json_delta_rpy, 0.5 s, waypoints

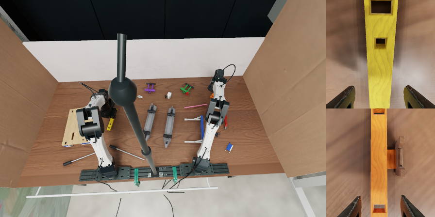R 547 -477 84, 38 -34 -86, -67 -74 -1, 40. L 379 307 34, -1 0 -100, -18 -98 0, 51. Camera -149 -35 1010, 51 -3 -86, -5 -100 0

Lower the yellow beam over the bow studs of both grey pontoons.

{"right": {"position": {"x": 0.4, "y": -0.2, "z": 0.2}, "rotation": {"roll": 0.5, "pitch": 0.0, "yaw": 0.2}, "grip": 0.41}, "left": {"position": {"x": -0.1, "y": -3.2, "z": -20.5}, "rotation": {"roll": -0.1, "pitch": -0.5, "yaw": -0.6}, "grip": 0.53}}
